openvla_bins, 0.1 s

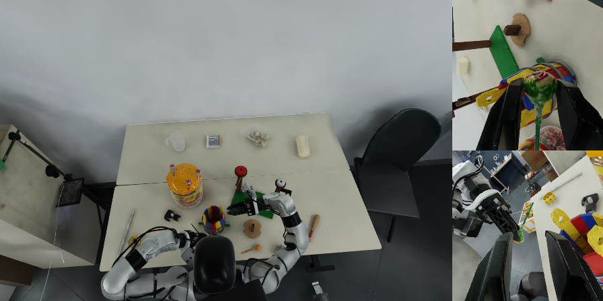R 15 227 953, -98 21 5, -1 -25 97, 25. L -87 339 964, 68 20 71, -61 69 39, 25. Camera 1159, 0 -57 -82

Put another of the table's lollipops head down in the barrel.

128 128 128 128 128 128 79 132 126 128 139 133 134 0
